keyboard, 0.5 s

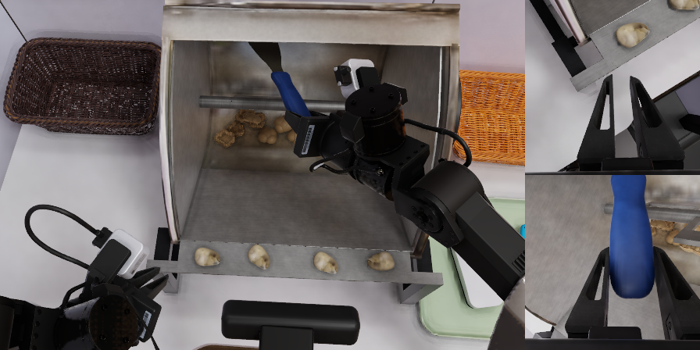R 52 578 369, -52 47 71, 83 46 31, 31. L -141 645 154, 43 71 56, 83 -8 -55, 13. Camera 874, 0 90 43, 100 0 0

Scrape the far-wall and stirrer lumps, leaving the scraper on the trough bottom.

R> d31 f9 s59 k2 e1 l4 x31 L> x1
